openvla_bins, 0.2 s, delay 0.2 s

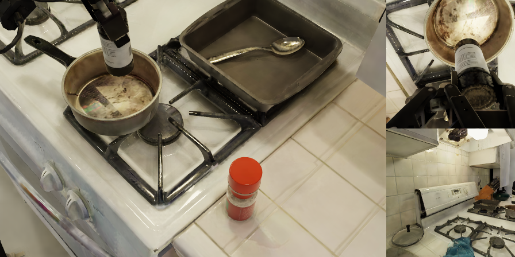R -113 -142 685, 22 45 87, -49 -72 50, 43. Camera 659, 0 -58 -82

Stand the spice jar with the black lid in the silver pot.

127 128 128 128 128 128 10
